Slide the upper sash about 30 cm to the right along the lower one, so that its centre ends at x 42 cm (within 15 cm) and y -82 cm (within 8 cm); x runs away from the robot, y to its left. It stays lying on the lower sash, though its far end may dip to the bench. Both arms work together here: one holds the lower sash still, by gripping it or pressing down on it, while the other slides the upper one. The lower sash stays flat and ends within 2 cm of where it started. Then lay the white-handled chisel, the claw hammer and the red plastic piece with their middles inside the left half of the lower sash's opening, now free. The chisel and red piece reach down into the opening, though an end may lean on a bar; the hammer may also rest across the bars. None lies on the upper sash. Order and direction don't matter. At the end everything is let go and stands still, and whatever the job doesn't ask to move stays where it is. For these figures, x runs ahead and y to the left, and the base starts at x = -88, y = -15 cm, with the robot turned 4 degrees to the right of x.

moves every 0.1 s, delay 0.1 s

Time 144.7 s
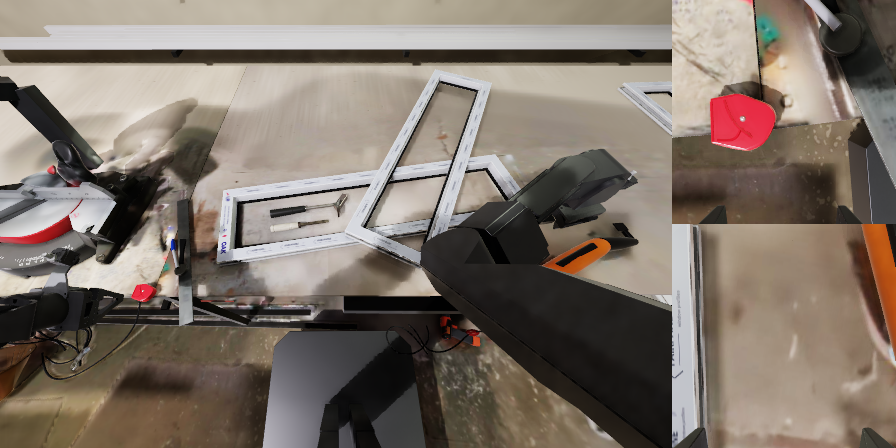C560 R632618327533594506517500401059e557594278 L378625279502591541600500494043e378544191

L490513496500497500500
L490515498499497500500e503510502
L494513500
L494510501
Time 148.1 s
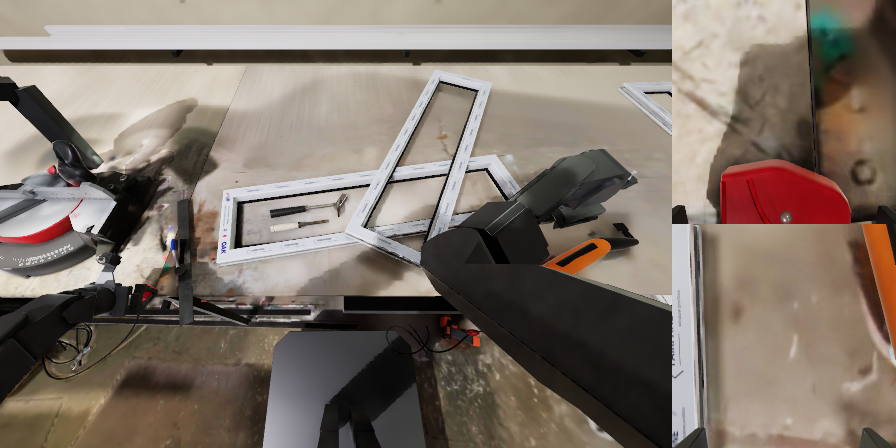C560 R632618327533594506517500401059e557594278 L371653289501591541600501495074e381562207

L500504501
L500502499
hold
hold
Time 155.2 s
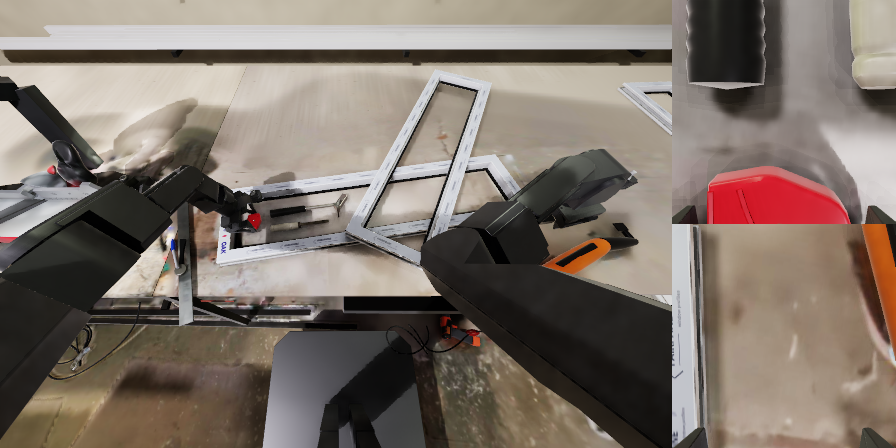C560 R632618327533594506517500401059e557594278 L436655343539592507518500402066e405567282

L497491500
L497483500
L495470501
L488462500
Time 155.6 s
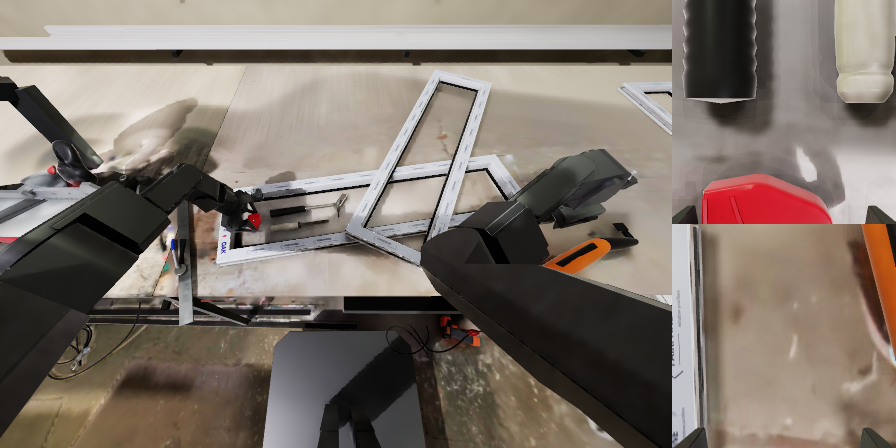C560 R632618327533594506517500401059e557594278 L437649342540592505518498402066e402567279

L485454492
L486449483
L485452471503502501500
L485454465503502501500e461477461
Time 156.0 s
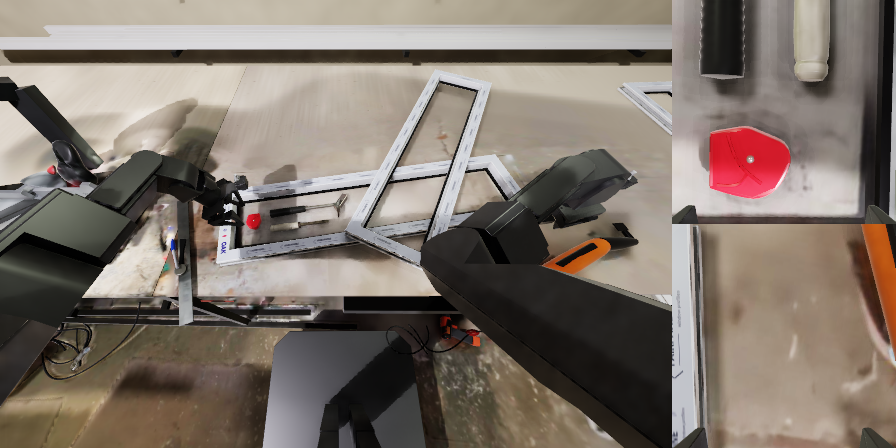C560 R632618327533594506517500401059e557594278 L433631335541591506520497402066e392564268

L487460465502502501500e463470467
L484467467501503505500
L494478475501502502500
L498486479500503501500
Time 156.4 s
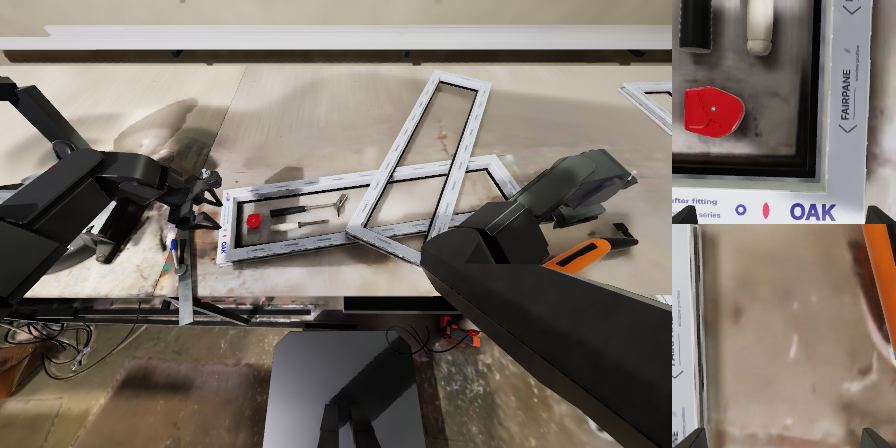C560 R632618327533594506517500401059e557594278 L428618326540591508520499402066e382557258

L499492489
L497497496
L498500498
L498500498
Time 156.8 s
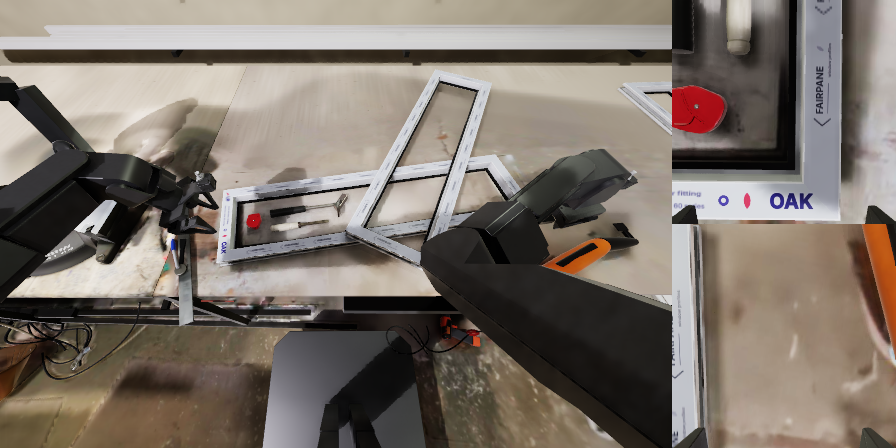C560 R632618327533594506517500401059e557594278 L428615322541591507518499402066e379554255

L498500498
L498499499
hold
hold
hold
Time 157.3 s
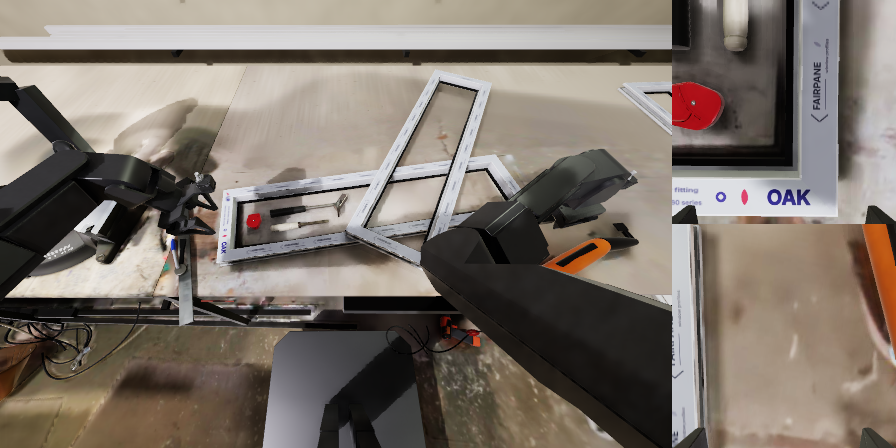C560 R632618327533594506517500401059e557594278 L428615321540591507518499402066e379554255

hold
hold
hold
hold
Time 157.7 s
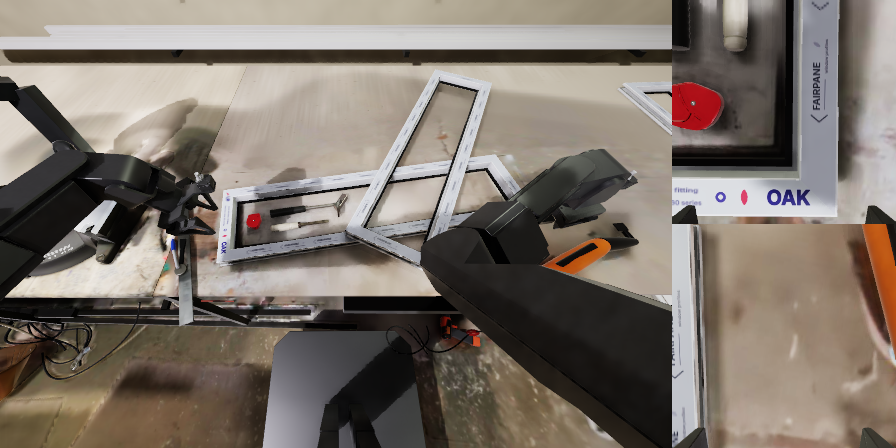C560 R632618327533594506517500401059e557594278 L428615321540591507518499402066e379554255

hold
hold
hold
hold
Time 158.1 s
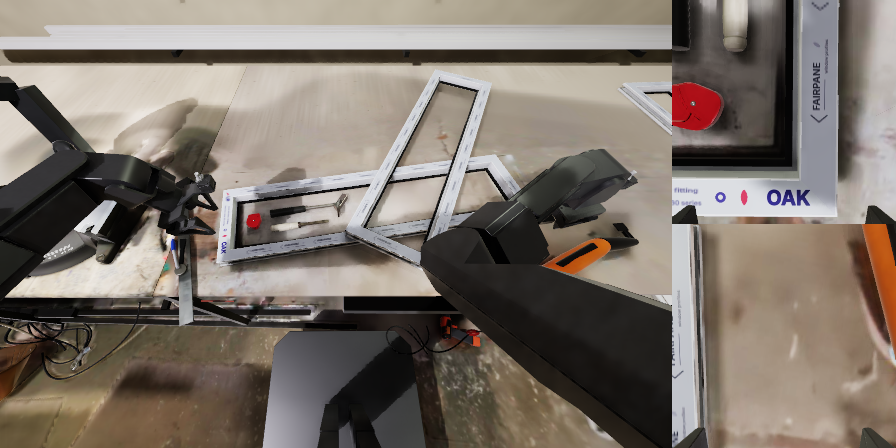C560 R632618327533594506517500401059e557594278 L428615321540591507518499402066e379554255

hold
hold
hold
hold
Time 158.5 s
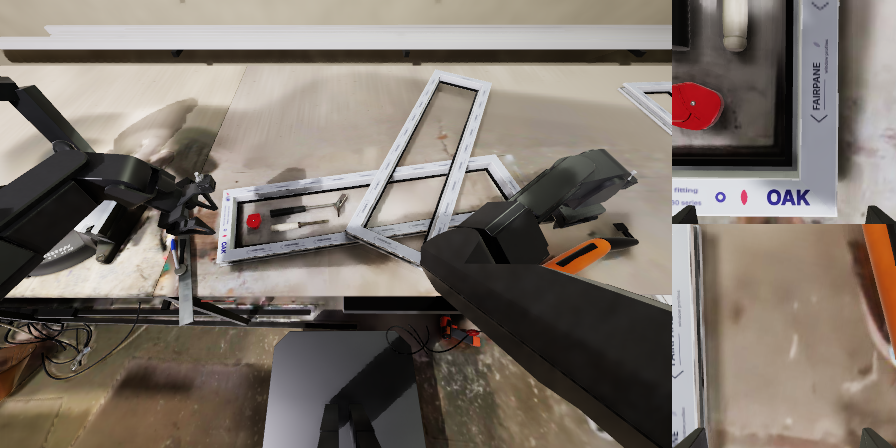C560 R632618327533594506517500401059e557594278 L428615321540591507518499402066e379554255

done
